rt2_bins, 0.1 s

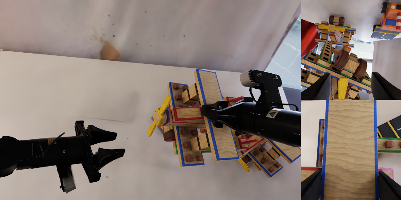R 288 -157 344, 57 52 -64, 32 -85 -41, 63. L 201 78 276, 43 -78 -46, 82 55 -17, 49. Camera 2 -36 733, 60 8 -79, 13 -99 0

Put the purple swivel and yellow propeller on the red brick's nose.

0 123 119 124 128 129 119 197 129 128 129 134 120 122 127
